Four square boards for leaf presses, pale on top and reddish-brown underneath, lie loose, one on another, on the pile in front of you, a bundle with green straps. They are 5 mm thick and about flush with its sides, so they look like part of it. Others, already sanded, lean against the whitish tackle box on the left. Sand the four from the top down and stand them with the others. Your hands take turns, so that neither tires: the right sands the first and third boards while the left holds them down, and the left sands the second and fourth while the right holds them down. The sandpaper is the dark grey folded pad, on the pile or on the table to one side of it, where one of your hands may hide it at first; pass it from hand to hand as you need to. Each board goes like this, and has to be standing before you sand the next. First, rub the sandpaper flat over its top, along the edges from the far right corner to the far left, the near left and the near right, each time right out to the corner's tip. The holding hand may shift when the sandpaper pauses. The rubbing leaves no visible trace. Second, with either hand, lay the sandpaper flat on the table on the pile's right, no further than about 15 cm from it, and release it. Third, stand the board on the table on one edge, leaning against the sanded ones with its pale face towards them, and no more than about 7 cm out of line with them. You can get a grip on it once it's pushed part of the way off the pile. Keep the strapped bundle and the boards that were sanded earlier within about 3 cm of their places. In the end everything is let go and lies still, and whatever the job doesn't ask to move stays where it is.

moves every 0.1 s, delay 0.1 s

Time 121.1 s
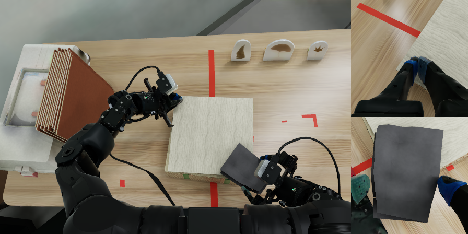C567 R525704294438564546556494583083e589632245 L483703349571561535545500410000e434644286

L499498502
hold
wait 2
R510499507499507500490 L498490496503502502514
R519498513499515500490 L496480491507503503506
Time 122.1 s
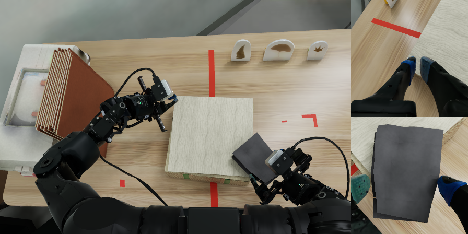C567 R536703301454564562578496562083e589630243 L479697344569557544536525410008e424641278

R525498515499518499490 L493502476515508506508
R525499515499517499490 L494502476515508506506
R524503515498517499490 L493502477515508506508e490501478
R524507515499518499490 L493502476515508506505e492501478
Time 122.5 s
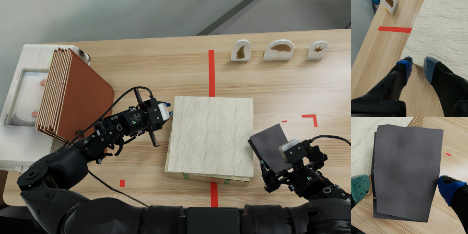C567 R546702307471565570591497541083e589631243 L475698336569554549522548415018e419639272

R522518513499516500490 L494500480514506504507
R522528512499514499490 L494500482512506504505
R519526511499512499490 L496500485509505503500
R517526511499511499490 L496501485509505503505
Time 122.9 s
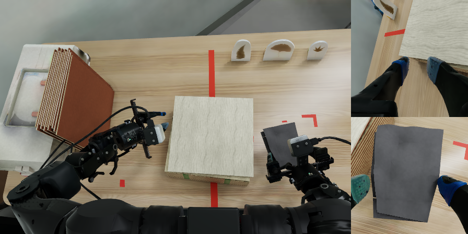C567 R553711311485567573597498522083e585638242 L472698330570548553514564424024e416638266

R518529513500511499490 L497501484510506503505
R519532512500512499490 L496503483510506504500
R515531508499509499490 L494502481512506505506
R511530506499506499490 L493501478514507505505
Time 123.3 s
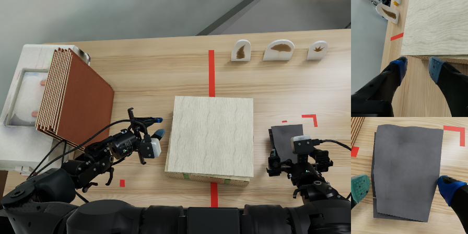C567 R558723315496567574600498508083e578647243 L470697325571542556504577436031e414637262

R507522504e484516503 L493502475514508505507e497499485
R503516502e488511502 L493502476515508505505e498500485
R504507501500500499514 L492503480515507505508
R504503500500500499512 L490505482515506506506
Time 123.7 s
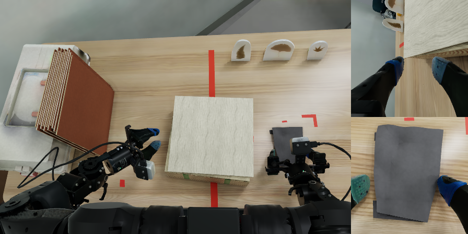C567 R559729316497566575600498506084e574651244 L467698317574536556493588453038e413637258

R504488500499500499510 L494511486513506506500
R502473499 L497517490510505505500
R501462501 L500518493509504503500
R498476500 L500512494505503502500e508514492
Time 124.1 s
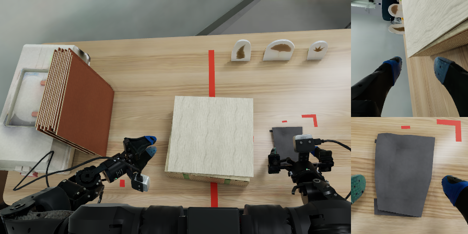C567 R560722316498567574600497505094e577648243 L465701314576530557484595472043e415640257

R491479500500499501491 L500517495506503503500e513519492
R486474500499499502491 L500522499510503503500
R484471503500498503495 L502524498509504503500
R481473503500497503488 L498514500504500502500
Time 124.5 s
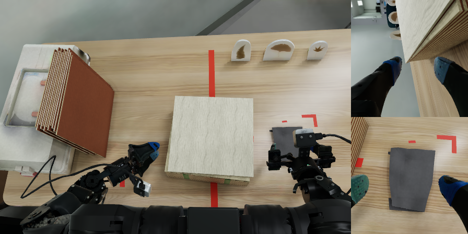C567 R556711317496567574600499507086e582643241 L467709312580526554478596486043e421648254

R476475501499497503489 L495505501
R481480502500497503494 L497502499
R476490504500496504479e493509498 L500501498
R472498505500496504479e488516499 Le505504493
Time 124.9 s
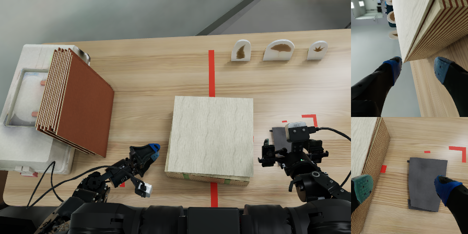C567 R548704317490568573599502511066e582642242 L466710313578526556478597486043e425653252

R470499504500497505489 L500501498e506505492
R477501503499497503478
R481501504500497502479 L501501499
R484502503500498502489
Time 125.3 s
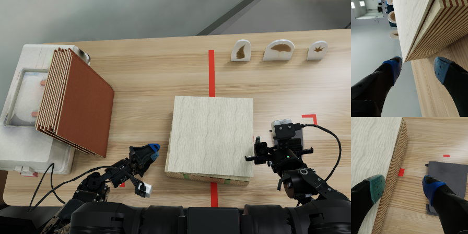C567 R537704319483567573598509515036e579646242 L466710313579526556478597487043e427654250

R488503502
R492503501500499500500 Le507505494
R493503501e493507497 Le508506493
R493503501499498500500e492507497
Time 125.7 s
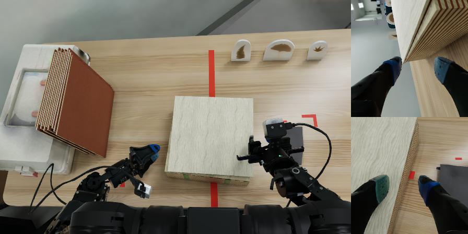C567 R533704319481566573598510516035e576649243 L465711313578526556478597486043e427654250

R494503501
R496504501499499500500
R496503501
R499502501
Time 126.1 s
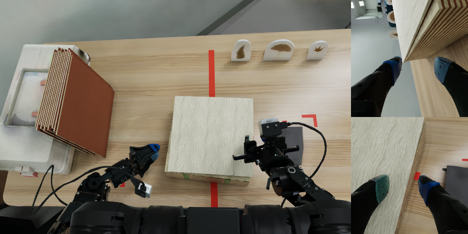C567 R530705320479566572598512517035e574651242 L465711313578526556477596486043e428655249

Le505504496
Le505503496
hold
hold
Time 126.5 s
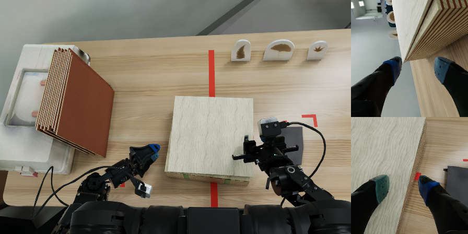C567 R530705320479566572598512517035e574651242 L465711313578526556478596486043e429656248

hold
hold
hold
hold
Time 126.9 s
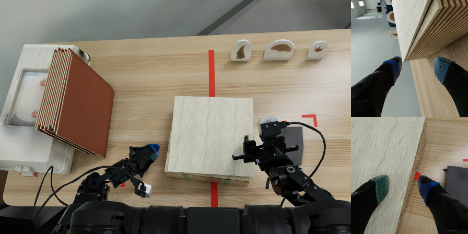C567 R530705320479567572598512518035e574651243 L465711313578526556477596486043e429656248

hold
hold
R501508499
R501517498
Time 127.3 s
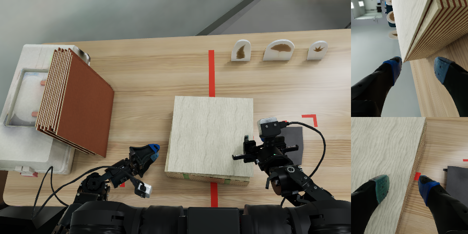C567 R530706320479567572598511518035e574651243 L465711313578526556477596486043e429656248

R501517498
R501512499
R490505501
R479505500
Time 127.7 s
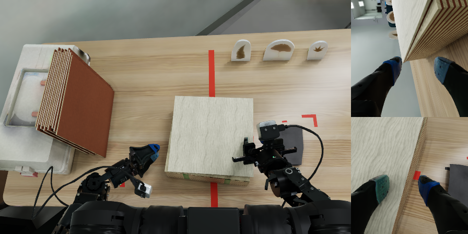C567 R530710321479565573598511518035e571654243 L465711313578526556477596486043e429656248

R471505498
R471505497
R471505496498499502500e478512499
R475504496e479511497
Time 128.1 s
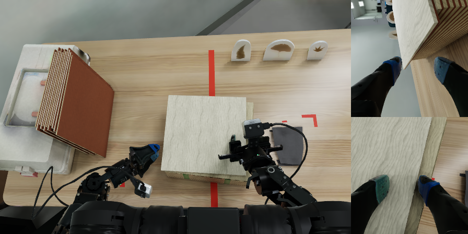C567 R519709322479564574598510519035e565658245 L465711313578526556477596486043e429656248

R481505496497501501500
R491504496
R497494495
R503483495
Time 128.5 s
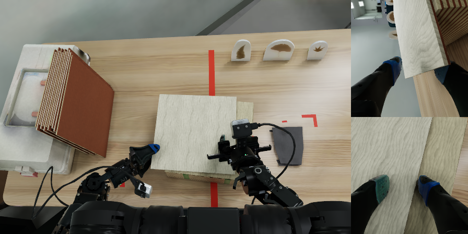C567 R515710322480566572598511517035e561660245 L465711313578526556477596486043e429656248

R502484498e502498492
R500492499e497500492
R500499498
hold
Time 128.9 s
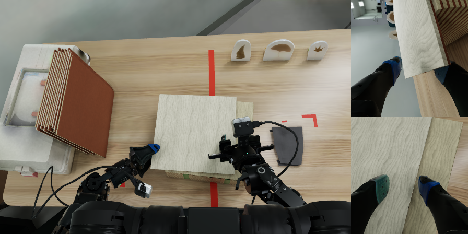C567 R515706321480567572598511518035e562659243 L465711313578526556477596486043e429656248

hold
hold
hold
hold
hold
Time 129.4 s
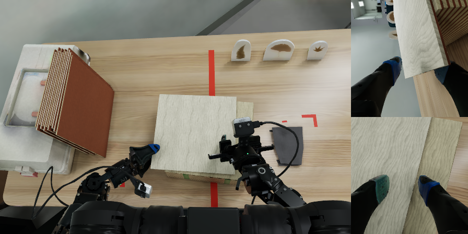C567 R515706321480567572598511518035e563659243 L465711313578526556477596486043e430656248

R515499497500501499514 L501500501
R530497495500502498514 L502500503500501500500
R538496494500503496508 L503500505
R537495495501502496516 L501500504
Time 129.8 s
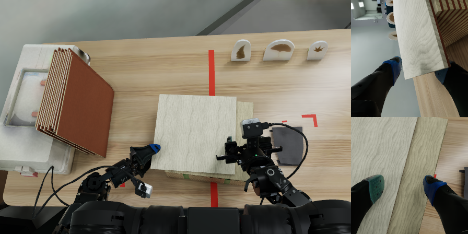C567 R525705319483567572599508515048e566656240 L466711313579526556477596486043e430656248

R536495494501502497516e513487483
R537496494501503497508e511486483 Le506504498
R537500494500503497515 L500501500500501500460e507504498
R538503494500502496514 L499500502500499500460
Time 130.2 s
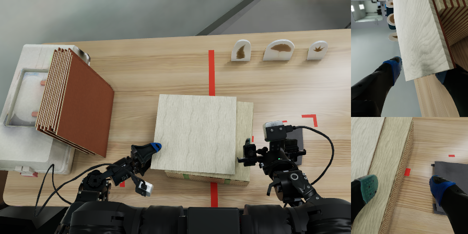C567 R539703317488567573599505512069e572651234 L466711314579526555478597487029e431657249

R533504495500502496508 L499500500500500500471
R529516494500502497510 L500499500500500500491
R527525495500502497509 L500500500500500500492
R527529494498503497505 L500500499500501500492
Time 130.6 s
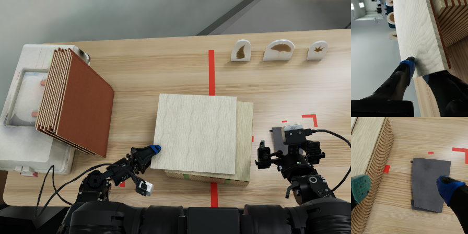C567 R550708315492566575599500511085e575647232 L466711314579526555478596486008e432657248

R524530495499503497510 L500500500500500500492
R524531496500502498509 Le507504497
R524531497500502498505 Le508505497
R515520498 L500486500504500493492
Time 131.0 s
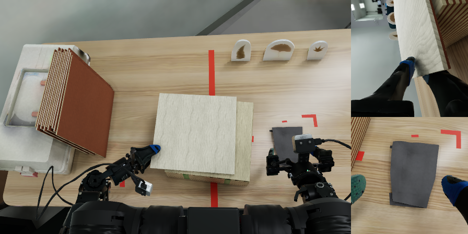C567 R559719313496566575600498508094e573649233 L466711314579526555477597487008e433658248

R505508500 L500471500509500487492
R499500502 L499468500508498486493
R499499502 L498470500503495487495
L499471501498492487500
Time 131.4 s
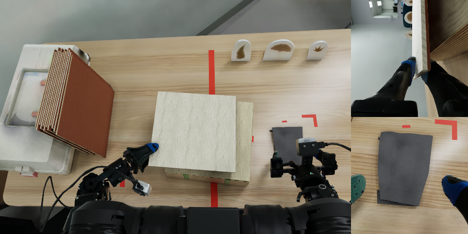C567 R561721313497567574600497507094e572650234 L467701313581508559496600492005e433658244

L499472503494490488500e508498473
L498473503491489489496e509497471
L498472503491488489496
L495474502492488489496
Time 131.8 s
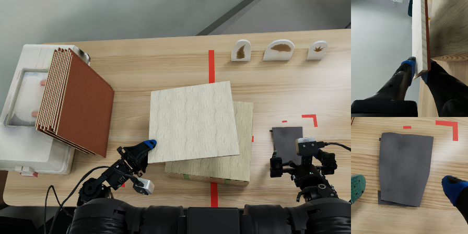C567 R560721313496567574600497507094e572650234 L466692314572507569513596477005e434656235

L493476501492488489496
L490479502491488489496
L488480501491489489496
L485482502492489489496
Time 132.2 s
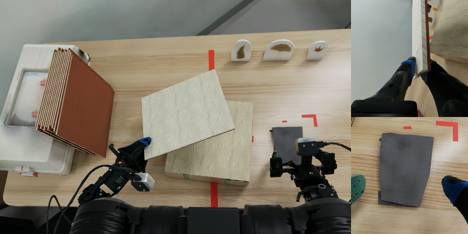C567 R560721313496567574600497507094e572650234 L464687313562509578530589465005e435653228

L483483502492488490496
L482484502492488490496
L483483502492489490496
L482483502492489490496
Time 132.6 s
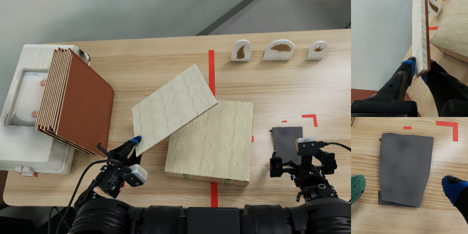C567 R560721313496567574600497507094e572650234 L457683314549516586551574457005e436649222

L482482502492488490496
L482483502492488490496
L482484502493488490496
L482485502493488491496
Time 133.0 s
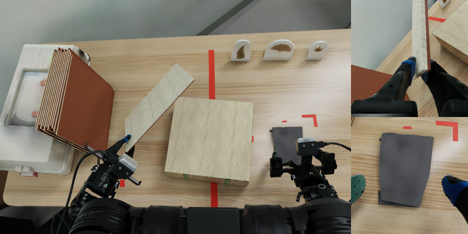C567 R560721313496567574600497507094e572650234 L451680314537525589569557455005e437647218

L482486502492488491496
L482486502492488490496
L481486503493488490496
L481488503493488491496e498497499
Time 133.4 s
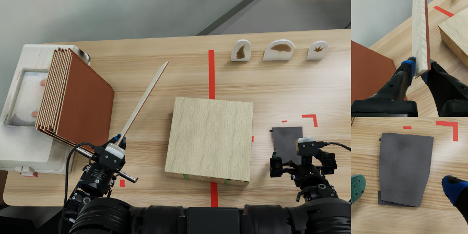C567 R560721313496567574600497507094e572650234 L446679314527537589583537459005e439647216

L481488503493488492496e494496500
L481489503493489492496
L480490504493488492496
L480491504493488492496
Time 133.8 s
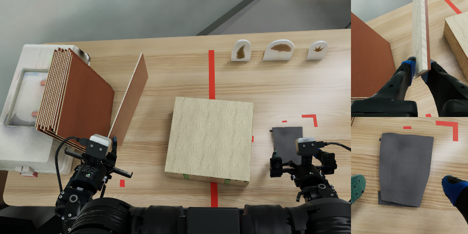C567 R560721313496567574600497507094e572650234 L440679313520550585593517468005e438646217

L480490505493488492496
L480490505494488493496
L482489506497490495496
L485490506498491496496
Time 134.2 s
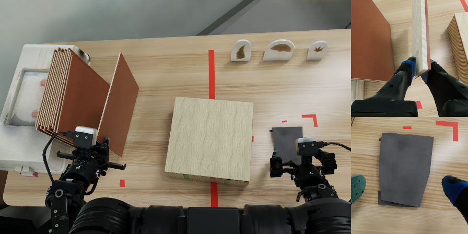C567 R560721313496567574600497507094e572650234 L435680314515560579598501481005e436647219

L488490505501494499496
L488490505501494499496
L487490505499493497496
L485491505498492496496e492499506
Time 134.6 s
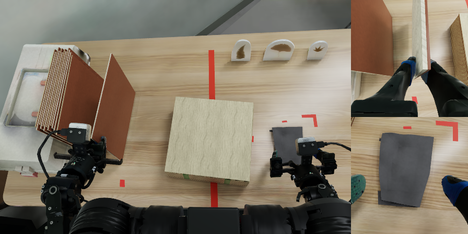C567 R560721313496567574600497507094e572650234 L433680314513565575599494488005e434648221

L485491505499493497496
L487492504501495500496
L489491505504496501496
L491491505504497502496
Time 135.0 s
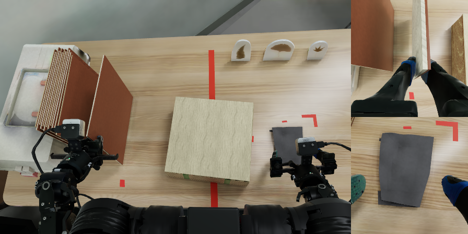C567 R560721313496567574600497507094e572650234 L432680314513568572599490492005e432648222

L492492505504497502496
L492492504504498502496
L493492504504498502496
L494494503503498501496
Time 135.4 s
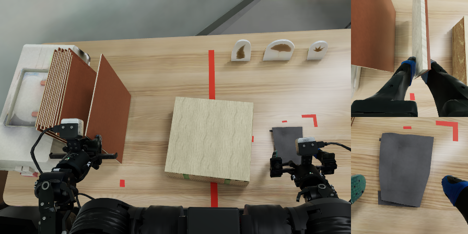C567 R560721313496567574600497507094e572650234 L430678315511566574599491494005e432648223

L497496502
L498497502
L499498501
hold
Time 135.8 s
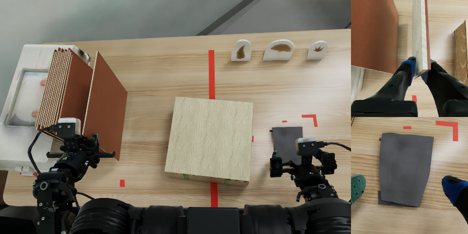C567 R560721313496567574600497507094e572650234 L429678315510566575599491494005e432648223

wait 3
L488503503
L476506505
L468509506
L470509505
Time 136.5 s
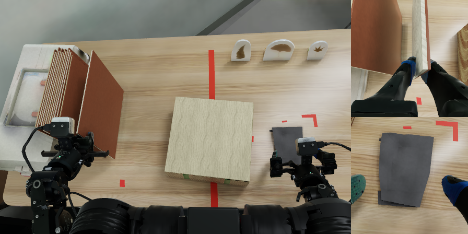C567 R560721313496567574600497507094e572650234 L422679317510565575599491494005e430648225

L480512503
L488514501
L496515500
L499514499
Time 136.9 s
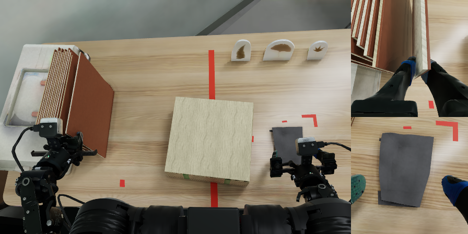C567 R560721313496567574600497507094e572650234 L417684318510565576599491495005e429648227

L500509499
L500505499
L500503499499500500514
L500502499500500500508
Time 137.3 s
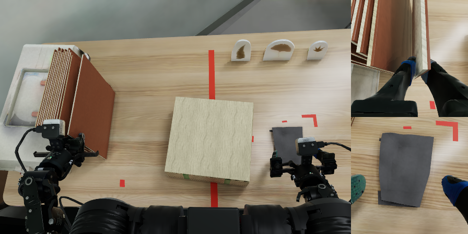C567 R560721313496567574600497507094e572650234 L417685318510564576599491494007e429648227

L500504498499500500505
L500506497
L500505497
L500503498
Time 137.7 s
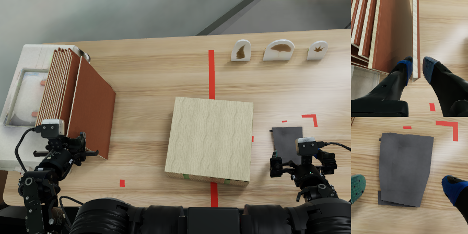C567 R560721313496567574600497507094e572650234 L417684318510563577599491495013e429648227

L500497493
L499491488
L499486486
L499484486
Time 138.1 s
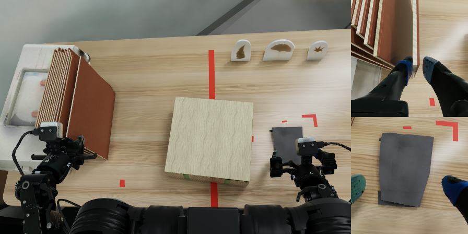C567 R560721313496567574600497507094e572650234 L416682315510564576599491495013e430646224

L510481480500500500511
L521477476500500500511
L532486484500501500534
L536495495501501501528
